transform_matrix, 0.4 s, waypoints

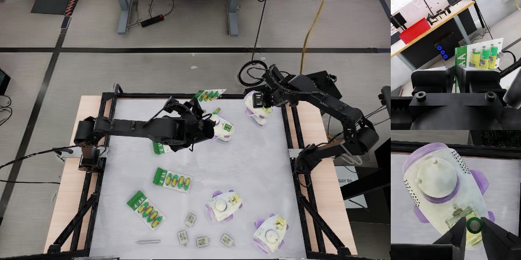R 243 -305 173, 35 1 -94, 7 -100 1, 13. L 162 17 326, 96 -20 -21, -28 -84 -47, 1. Camera -287 16 1031, 42 0 -91, 1 -100 1
right matrix: 0.935 0.068 0.349 0.243 0.068 -0.998 0.014 -0.305 0.349 0.011 -0.937 0.173; gripper: 0.013
left matrix: 0.083 -0.275 0.958 0.162 -0.505 -0.840 -0.198 0.017 0.859 -0.467 -0.209 0.326; gripper: 0.001

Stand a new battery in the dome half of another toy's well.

right matrix: 0.935 0.066 0.348 0.243 0.065 -0.998 0.016 -0.304 0.349 0.008 -0.937 0.169; gripper: 0.000
left matrix: 0.084 -0.274 0.958 0.162 -0.504 -0.841 -0.197 0.017 0.859 -0.467 -0.209 0.326; gripper: 0.000
